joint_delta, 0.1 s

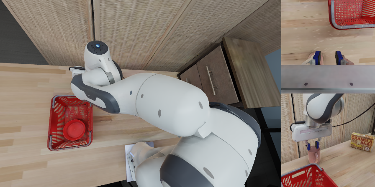R joints 16 5 17 -136 5 142 76, 423 285 199, -3 8 -100, 4 100 7, 35. Camera 150 251 868, 28 -31 -91, -9 -95 30

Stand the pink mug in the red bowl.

R500506495503496504529501
